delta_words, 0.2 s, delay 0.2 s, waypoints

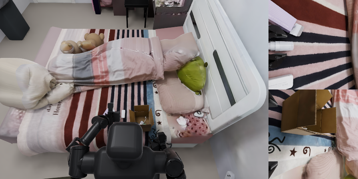R 182 1226 373, -15 55 82, 99 2 17, 105. L -194 1339 615, 0 76 65, 100 0 0, 38. Camera 1360, 1 83 55, 100 -1 0

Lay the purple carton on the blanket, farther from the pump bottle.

L left 5 up 34 near 13 tipnear 3 cw 4 tipleft 1 open 21
